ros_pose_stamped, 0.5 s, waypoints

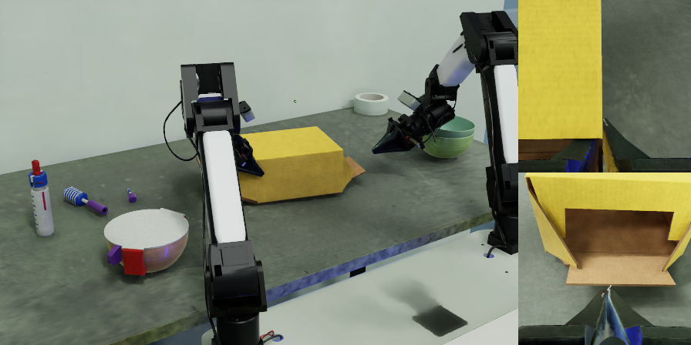R 380 -300 79, 30 83 -47, 94 -34 -1, 0. L 408 12 81, -24 -66 -71, -95 33 2, 3. Camera -640 667 592, 78 -49 -38, -53 -85 0
right_pose: {position: {x: 0.3802, y: -0.2998, z: 0.0787}, orientation: {x: -0.702, y: -0.491, z: -0.420, w: 0.299}}
right_gripper: {position: 0.0000}
left_pose: {position: {x: 0.4077, y: 0.0118, z: 0.0811}, orientation: {x: 0.541, y: -0.751, z: 0.211, w: 0.315}}
left_gripper: {position: 0.0025}

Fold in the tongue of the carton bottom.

right_pose: {position: {x: 0.3803, y: -0.2997, z: 0.0791}, orientation: {x: -0.703, y: -0.490, z: -0.419, w: 0.299}}
left_pose: {position: {x: 0.4091, y: 0.0173, z: 0.0781}, orientation: {x: 0.548, y: -0.753, z: 0.202, w: 0.303}}
left_gripper: {position: 0.0000}
